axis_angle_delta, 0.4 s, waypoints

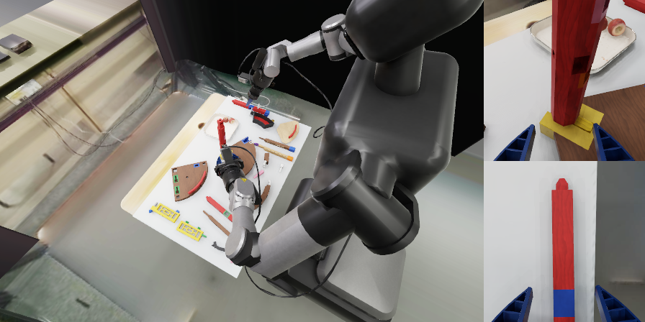R 484 -365 51, 36 2 -93, 4 -100 0, 51. L 420 3 57, 63 -64 -44, -68 -73 10, 47. Camera 104 436 910, 24 -45 -86, -88 -47 0

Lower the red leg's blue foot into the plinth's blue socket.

right position: 1.1 0.0 -3.6; rotation: -0.24 0.95 -0.21 0.5; gripper: 4.4
left rotation: -0.11 0.09 0.99 0.1; gripper: 4.6
